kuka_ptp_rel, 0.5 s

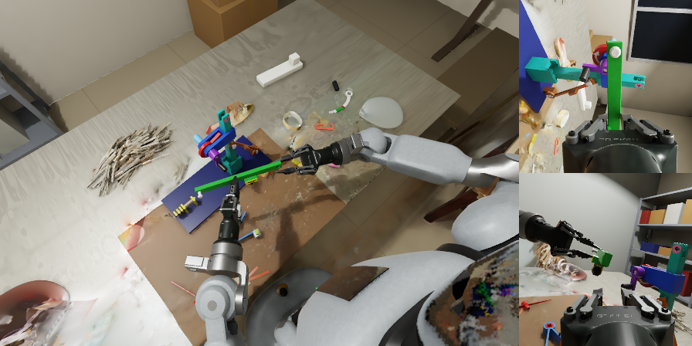R joints -62 29 -3 99 43 25 -42, 415 -114 247, 36 93 -4, 92 -34 18, 28. L joints 92 -69 -18 -130 -113 9 -21, 425 18 286, 79 -59 -14, 19 2 98, 20. Camera 138 129 960, 36 -24 -90, -55 -83 0

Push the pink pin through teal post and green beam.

R: PTP_REL {A1 -1.87, A2 -7.53, A3 3.49, A4 4.04, A5 -15.93, A6 2.49, A7 9.04}
R: GRIP(34.0)
L: PTP_REL {A1 -3.93, A2 -3.22, A3 0.99, A4 -2.23, A5 4.15, A6 -5.70, A7 -4.13}
L: GRIP(0.0)
